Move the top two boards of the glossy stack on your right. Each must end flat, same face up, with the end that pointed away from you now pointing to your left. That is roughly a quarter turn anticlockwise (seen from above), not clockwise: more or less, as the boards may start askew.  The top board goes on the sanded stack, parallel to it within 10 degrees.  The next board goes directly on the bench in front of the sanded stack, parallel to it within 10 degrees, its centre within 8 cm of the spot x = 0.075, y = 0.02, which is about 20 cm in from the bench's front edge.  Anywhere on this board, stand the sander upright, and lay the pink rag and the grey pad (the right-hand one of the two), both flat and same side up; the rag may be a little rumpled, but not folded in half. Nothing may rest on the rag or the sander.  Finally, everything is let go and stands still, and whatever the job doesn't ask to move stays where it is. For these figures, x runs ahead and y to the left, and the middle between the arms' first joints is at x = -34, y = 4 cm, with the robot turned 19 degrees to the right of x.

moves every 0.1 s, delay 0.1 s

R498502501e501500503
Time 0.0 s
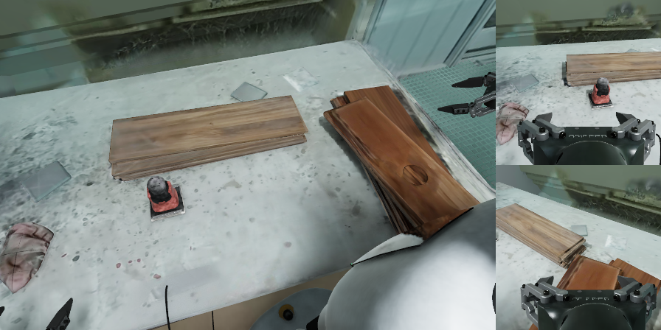C557 R618622382434558548558499582102e683583255 L415622269496557582600495508102e488587143

R493508505500496499500e504501513
R485518509499492498500e508502528
R478527514498488497500e510502543
R472535516497485495500e510501554
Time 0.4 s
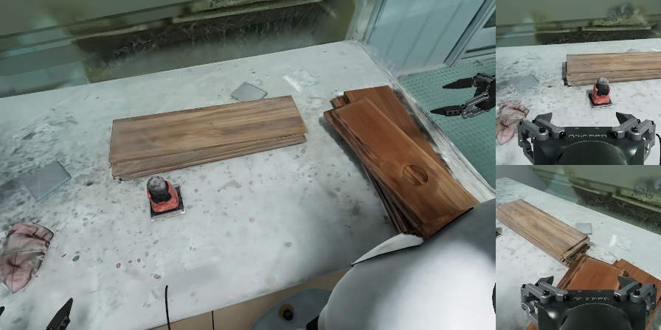C557 R613629385431560541549498587102e685583264 L415622269496557582600495508102e488587143

R469542517497482492500e508498564
R468548515498479489500e504494572
R472552514498477486500e499488577
R479555513498476482500e492482580
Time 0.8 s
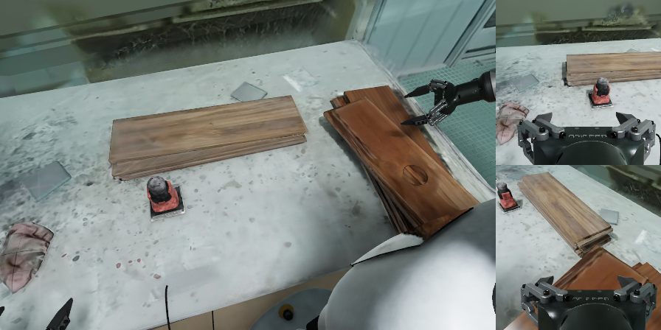C557 R602645390432570522526495596102e687582287 L415622269496557582600495508102e488587143

R490554514499475479500e485477580
R502549516499475476500e478471577
R516542521500477474500e472466571
R528531527502478472500e468463563
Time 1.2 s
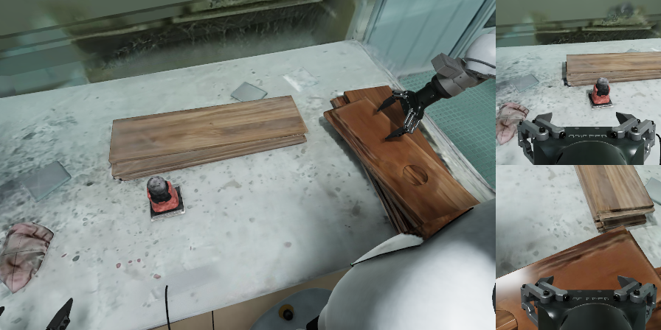C557 R600665396453588500489494599102e680572317 L415622269496557582600495508102e488587143

R537522530503479472500e465462554
R544507535504482473500e465460543
R544495536504486476500e467464534
R539489532504489479500e472470525
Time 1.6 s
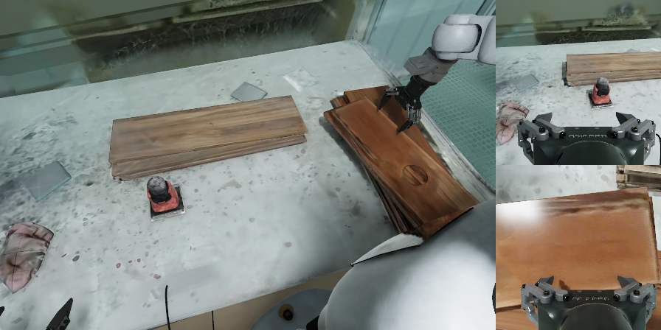C557 R614672408489599496460500592102e668558337 L415622269496557582600495508102e488587143

R531488526503492484500e478477517
R519491516502495491500e486486510
R509496508501498496500e494494504
R503499502
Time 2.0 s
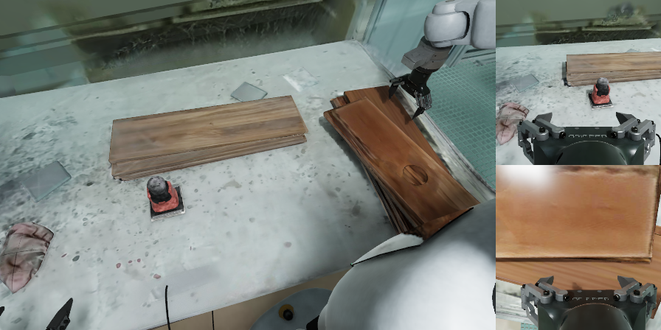C557 R625668417508600499451505587102e660550344 L415622269496557582600495508102e488587143

hold
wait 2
R500510501
R500521501
R495528496
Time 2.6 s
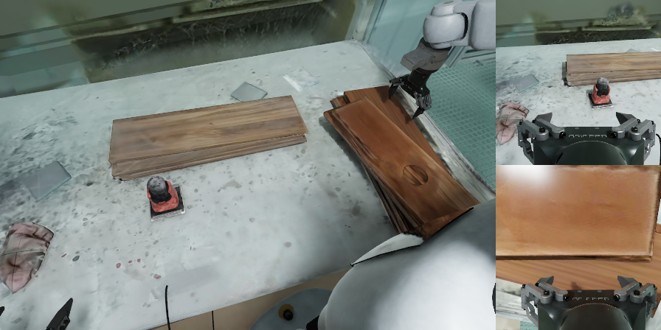C557 R625671417509600500451504587102e659550345 L415622269496557582600495508102e488587143

R490530493
R483518491
R480507489499498500500
R475500492500496500500
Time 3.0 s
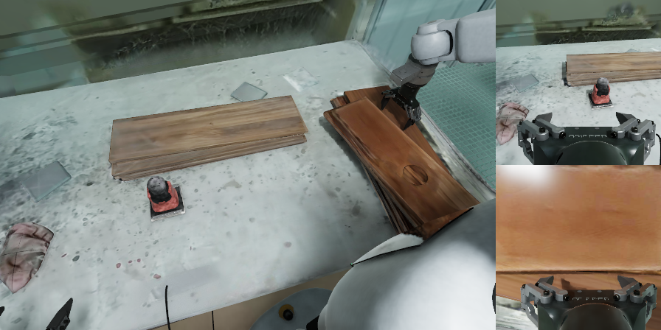C557 R621680415509600499452505587102e655551348 L415622269496557582600495508102e488587143

R474500492500495500500
R472501490499494501500
R473501489499494501500
R474501489500494501500
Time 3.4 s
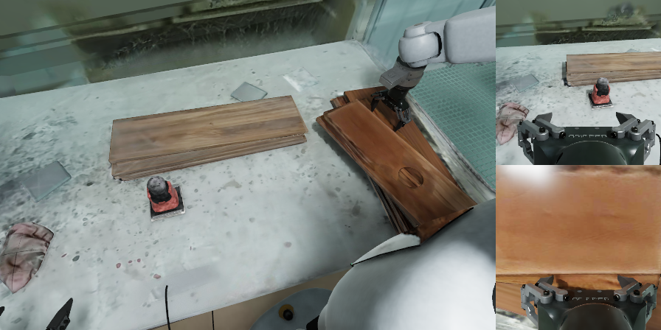C557 R612679413510600500446505584102e652550350 L415622269496557582600495508102e488587143

R473501489500494501500
R478501490499495500500
R483501491499496500500
R497483499
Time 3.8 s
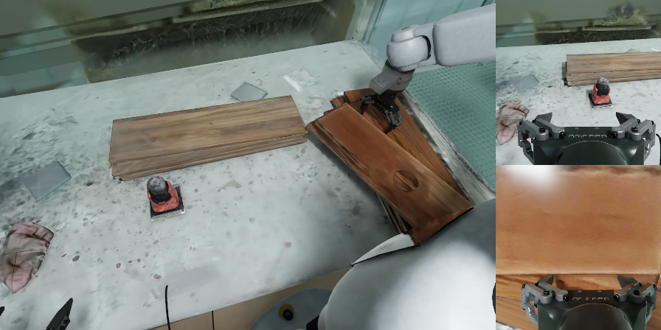C557 R603679409510600501440505580103e650548352 L415622269496557582600495508102e488587143

R507466505
R507473508
R503491504
R502500499
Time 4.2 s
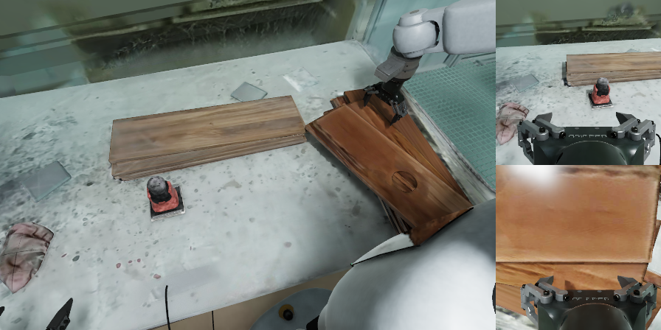C557 R604671411509600501439505579103e651546350 L415622269496557582600495508102e488587143

hold
hold
R495498497500502504460
R488495494500503508460
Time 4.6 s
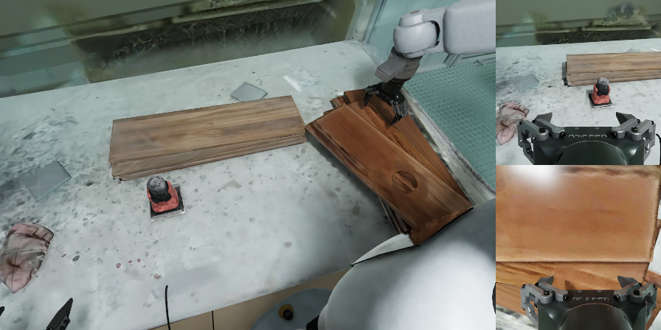C557 R604671411508600501440504580098e653547349 L415622269496557582600495508102e488587143

R478489491501505514460
R471484489502507517460
R471481489503507519471
R472480489504506519483
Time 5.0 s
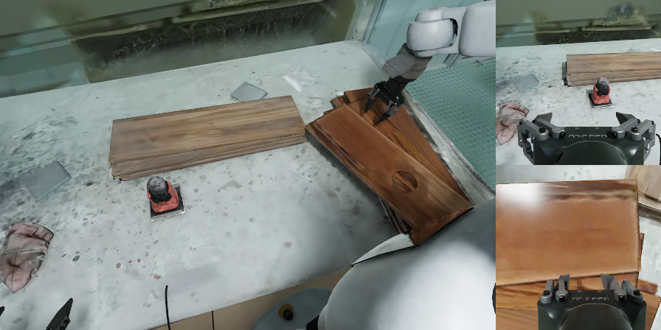C557 R595666406486599503447490585039e664553340 L415622269496557582600495508102e488587143

R477480490506506519495
R480480490507506519500
R485483490509507518500
R488485490511507517500
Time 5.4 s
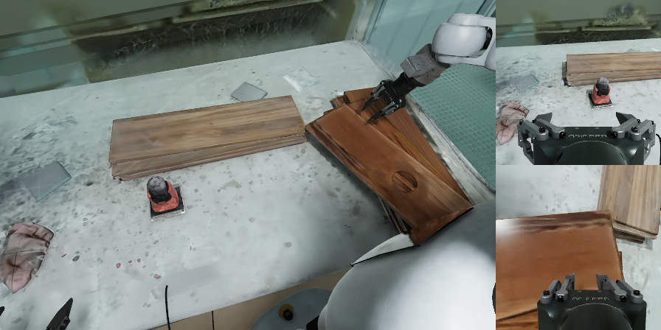C557 R589659403466593513458473587035e676566326 L415622269496557582600495508102e488587143

R492489487512506516500
R495493486514506514500
R498499480516505512500
R499503473516505510500
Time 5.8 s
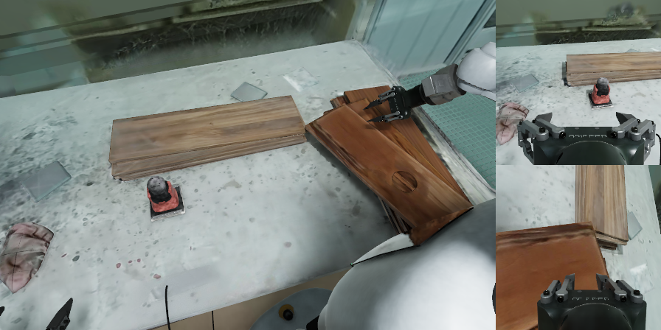C557 R587655400451580534473449582035e683591300 L415622269496557582600495508102e488587143

R498505466515504509500
R496505461516502508500
R497505470510501505500
R495504469507501504500
